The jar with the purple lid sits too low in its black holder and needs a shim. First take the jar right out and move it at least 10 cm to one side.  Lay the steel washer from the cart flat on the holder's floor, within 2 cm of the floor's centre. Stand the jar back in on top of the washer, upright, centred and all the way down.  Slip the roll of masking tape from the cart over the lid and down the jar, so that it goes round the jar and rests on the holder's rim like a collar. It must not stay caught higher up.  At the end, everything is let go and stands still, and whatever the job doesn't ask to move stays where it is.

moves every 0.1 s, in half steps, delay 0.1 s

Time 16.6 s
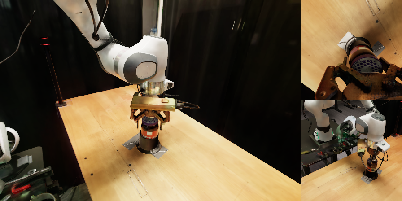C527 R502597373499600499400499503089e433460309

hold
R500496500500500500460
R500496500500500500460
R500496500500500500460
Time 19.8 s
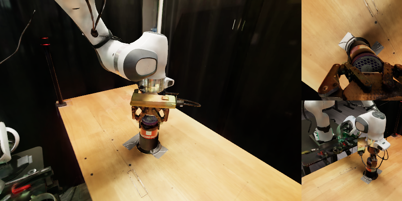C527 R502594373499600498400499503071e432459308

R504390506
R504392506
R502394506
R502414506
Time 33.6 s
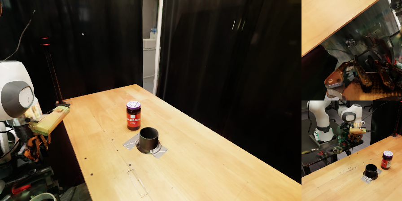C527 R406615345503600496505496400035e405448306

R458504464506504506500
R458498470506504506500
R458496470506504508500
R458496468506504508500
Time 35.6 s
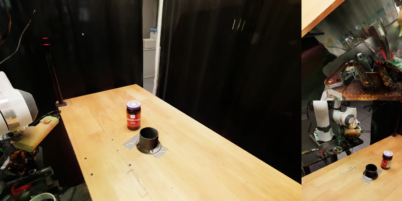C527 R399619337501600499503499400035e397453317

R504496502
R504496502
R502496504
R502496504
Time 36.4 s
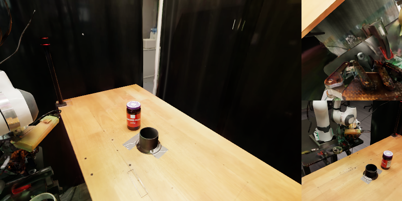C527 R399618338500600499502499400035e398452316

R502500496
hold
hold
hold
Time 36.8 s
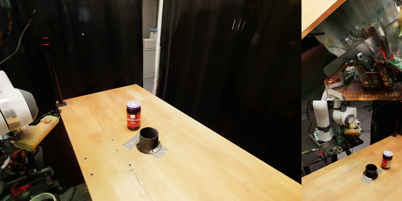C527 R399618338501600499502499400035e399452316

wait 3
R502502504
R504504506
R504506506
R504510506
R504512506e456522540
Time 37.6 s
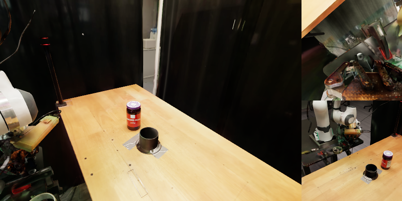C527 R399618337501600499502499400035e398452316

R504516506e438528548
R500520508
R498526510
R500524508e444534550
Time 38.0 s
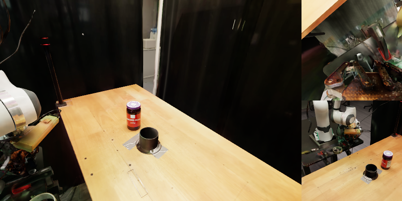C527 R400618337501600500503500400035e395453318

R502520508e460528540
R506516508
R506510510
R506510510
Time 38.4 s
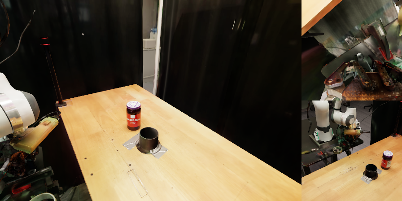C527 R399620337501600499502499400035e391455321

R504510508
R502510506
R500508504
R500506504
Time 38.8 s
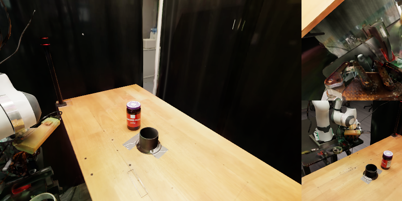C527 R400620338500600499502499400035e389456323

R500506502
R500506502
R500506502
R500506502
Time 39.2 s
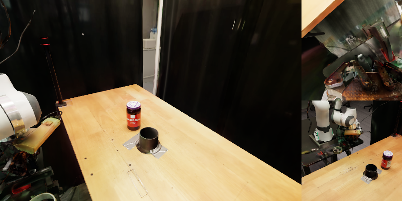C527 R400620338500600500502500400035e389457323

R500506502
R500506502
R500506502
R500506502
R500506502
R500506502500500498466
R500506502500500498466
R500506498498498498469e496504504
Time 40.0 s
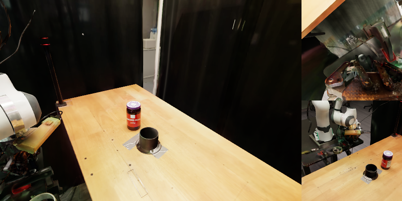C527 R400620338500600500502500400027e388457323

R500502498498498498478
R500502500498500498478
R500502500498500498478
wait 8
R500498498
R500496498
R496488506502500500490
R492482516504500502490
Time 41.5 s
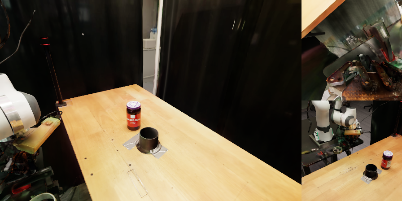C527 R400620338500600500503500400023e388457323

R496470528
R502460538500502502490
R532440550490504500490e420532525
R562424564480504496490e386556547
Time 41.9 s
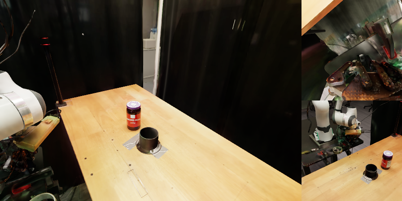C527 R398619340497600501504501400023e389457323

R580414567472508494490e430550552
R600414561462510490490e522532544
R616416553466528486490e590510517
R630414553480546484490e616488489
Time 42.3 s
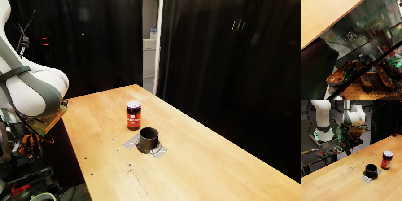C527 R401610345494600494505494400023e385459326

R600440551486528486490e606490493
R612430563504540486490e602472469
R582436561512532490490
R546444542514524498490
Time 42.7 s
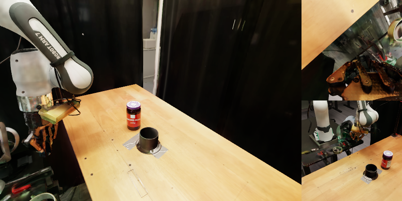C527 R413606348499599484493484402023e393461329

R518456522510514500490
R502466514508508502490
R500470510506506502490
R500472508506504502490
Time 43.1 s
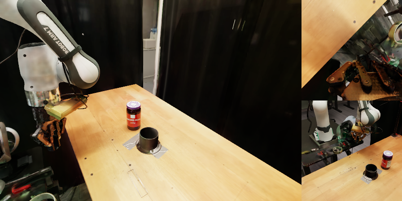C527 R416604351500599486486487402023e397460327

R504472508506504502490
R506476506
R506482500
R504492494
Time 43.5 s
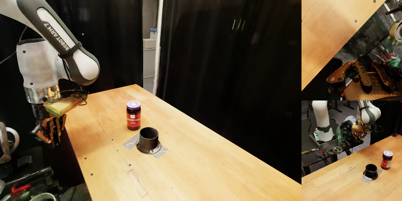C527 R416601353498599490484490402023e398458325

R500500488
R498506486496496498490
R500506488496496498490
R504506492
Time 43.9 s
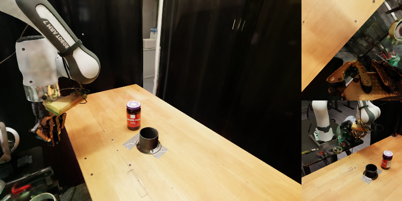C527 R416600353497599490483490402023e399457323

R506504496
R506504498
R506504498
R508504498
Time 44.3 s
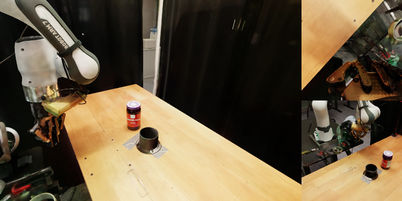C527 R415600352497599490483490402023e399457323

R510504498
R512504498
R510504498
R508504500
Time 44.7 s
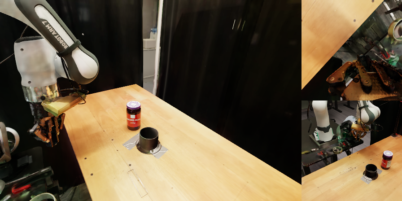C527 R416600352498599489484489402023e398457323

R506502500
R506502502
R504500504
R504500504
R504500504
R504500502
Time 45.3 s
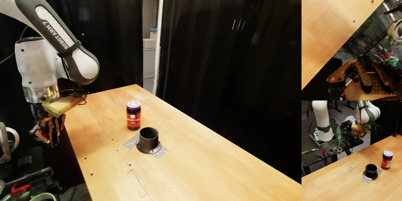C527 R416600352498599489484489402023e398457324

R504500500
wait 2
R512496502506512502490
R522490506514526506490
R528486508522538508490
R528482514530550512490
R520476526538558512490e547460424
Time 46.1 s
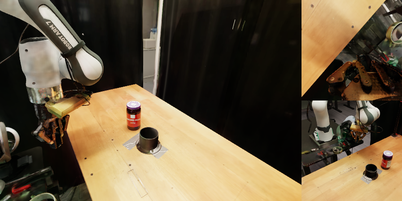C527 R421600350498599489479489403023e401457323

R510474542544566512490e543454414
R504472550548568510490
R504470554548570508490
R512470556546570506490
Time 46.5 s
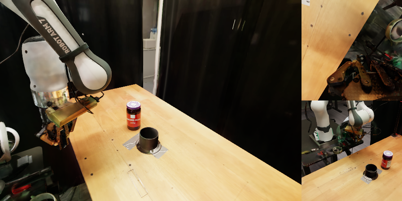C527 R426598349493600500459497409023e407453316

R520466554544572502490
R530466554542574500490
R534464552540574498490
R542464550538574496490
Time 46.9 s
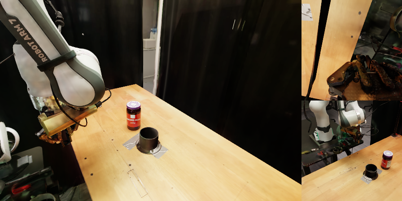C527 R429596351493599515438508422023e411450307

R550462548534576492490
R558462544530576490490
R562460542528576488490
R568460540524578488490
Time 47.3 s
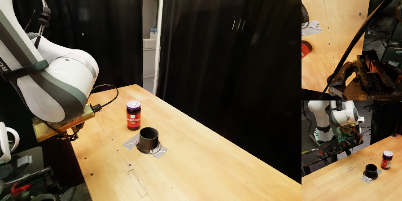C527 R435594355501596527421517441023e412447298

R576460537520580488490
R586460533514582488490
R592462531510582488490
R600464523500580488490
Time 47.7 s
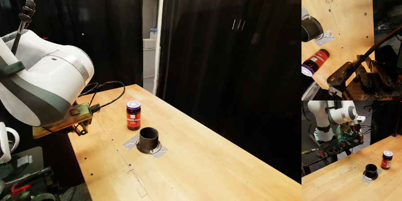C527 R443590360513593533410525465023e411445292

R610470507490580490490e470486440
R622476493482582496490
R626480485476582502490
R596488477478568508490
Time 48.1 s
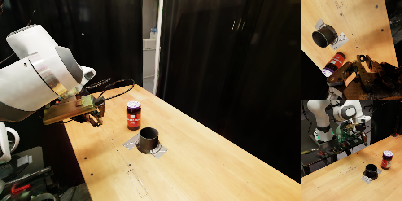C527 R456586367527592528406531489023e409444288

R586498481478558516490
R584504485478554522490
R576512483480548524490
R580524487480540528490
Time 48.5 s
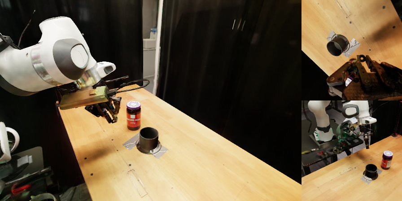C527 R469583369530594515405529507023e408444290

R582534489482534532490
R582538493482532536490
R584544497484520536490
R578546501488512536490
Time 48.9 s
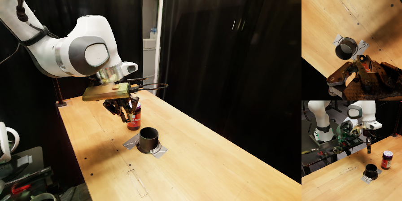C527 R483584370523597505403522513023e411447299

R566548502490506536490
R544544500494506534490
R528542502496504532490
R514538504500504532490
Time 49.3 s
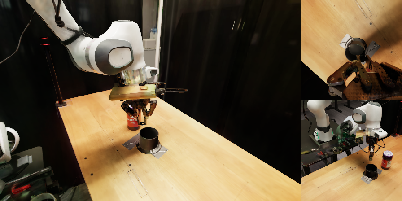C527 R496587371516599499402516507023e417452309

R506532504502504530490
R500528502504506530490
R494526502504508528490
R490524502506510528490
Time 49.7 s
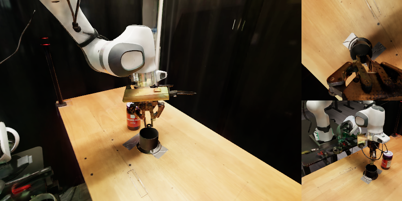C527 R502590372513599497401513500023e421456313

R486522502506510528490
R484522502506510528490
R484520502506510528490
R480518502508512526490
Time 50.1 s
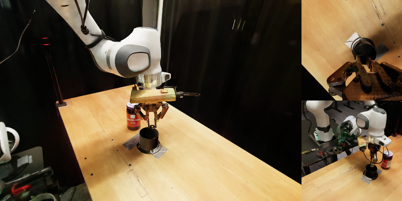C527 R506591373511599496401511496023e423458315

R474516502508516526490
R468516502508518524490
R464514500508518524490
R462512500508518524490
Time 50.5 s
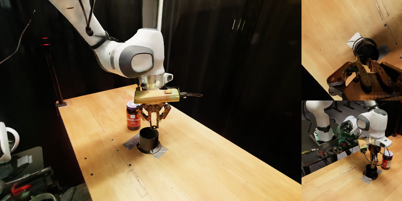C527 R507592373510599496401510494023e425459316

R462512498508518524490
R468510500510518522490
R474506504510518516490
R482504506508516512490
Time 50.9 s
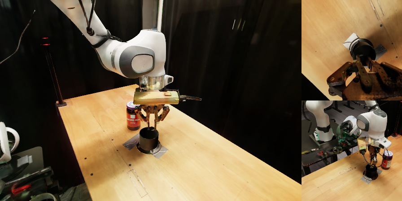C527 R505593372504600496400504496023e425459315

R486502508506512508490
R490500510506510506490
R494500508504506502490
hold
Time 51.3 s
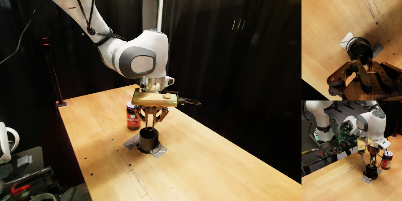C527 R503593373500600498400500500023e426459315

hold
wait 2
R502520498
R502542498
R502556500
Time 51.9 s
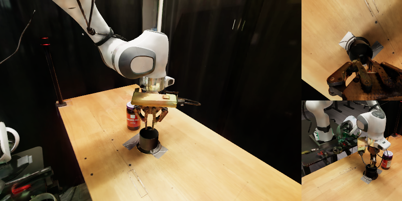C527 R502594373499600499400499502023e426460316

R504562502
R508556504
R510540504
R512530506
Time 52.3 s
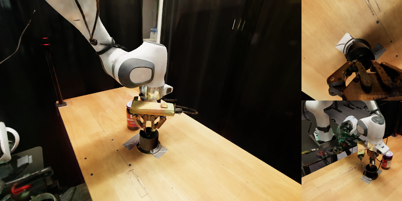C527 R501602372498600498400498503023e428463318

R512522506
R512520506
R512520506
R512522506
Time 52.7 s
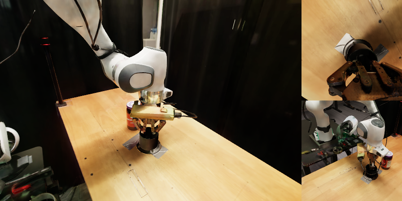C527 R501605372498600498400498503023e429465320

R510524506
R510520506
R510514506
R510508506
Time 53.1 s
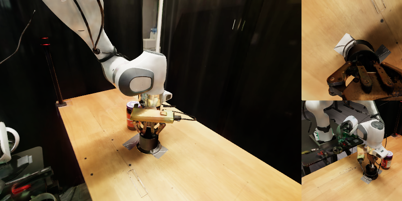C527 R501608372498600498400498503023e430466321

R512504506
R510502506
R508502504
R504502502
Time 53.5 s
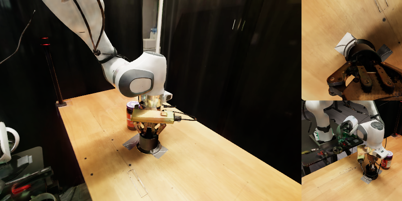C527 R502609373499600499400499502023e431466321

hold
hold
R498500500500500500514
R498500500500500500509
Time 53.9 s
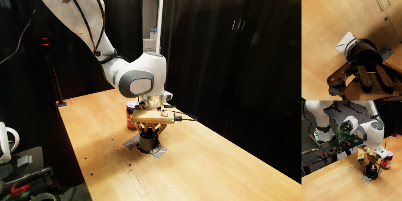C527 R503609373500600499400500502023e431467321

R500500498500500500509
R500500498
hold
hold
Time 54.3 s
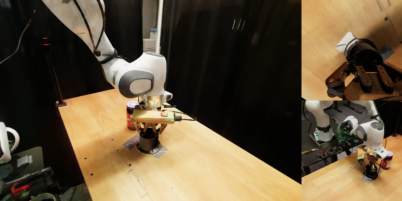C527 R503609373500600499400500502031e431466321

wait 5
R498468500
R498436500
R498390500
R494350496
R480332504
R468328518
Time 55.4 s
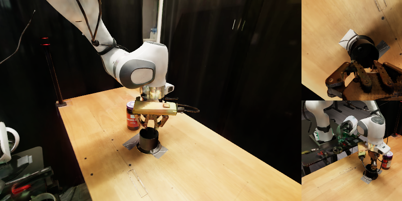C527 R504598375501600501400501500031e428462317

R450368538494504502500
R438412554492504502500
R434450562492504502500
R452476542490504502500
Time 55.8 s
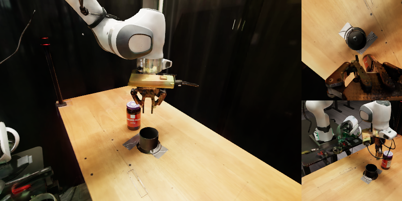C527 R499579383500600504400500500031e422455311

R456484544490504502500
R462482544490504500500
R464482548490504500500
R464484548490504500500
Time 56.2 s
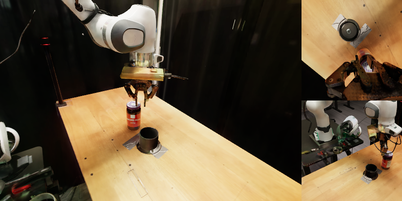C527 R491577391499600504400499500031e419455312

R476490532490504500500
R482492524490506500500
R488494518490506500500
R488492518490504498500
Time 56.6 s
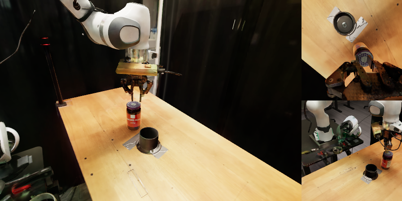C527 R487575398499600504400499500031e418455314

R488492518490504498500
R488492516490504498500
R488492512490504500500
R490492510488504500500
